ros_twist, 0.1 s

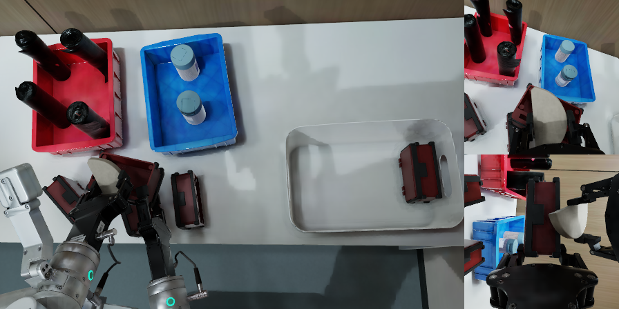R 548 9 195, 94 31 -14, 12 10 99, 46. L 563 60 246, 77 3 -63, 27 -92 29, 45. Camera 459 -194 861, 25 10 -96, 4 -100 -9

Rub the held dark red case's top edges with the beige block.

right_twist: {linear: {x: 0.001, y: 0.004, z: 0.008}, angular: {x: 0.02, y: -0.02, z: 0.01}}
right_gripper: {position: 0.000}
left_twist: {linear: {x: 0.002, y: 0.030, z: -0.004}, angular: {x: 0.08, y: -0.14, z: 0.00}}
left_gripper: {position: 0.041}
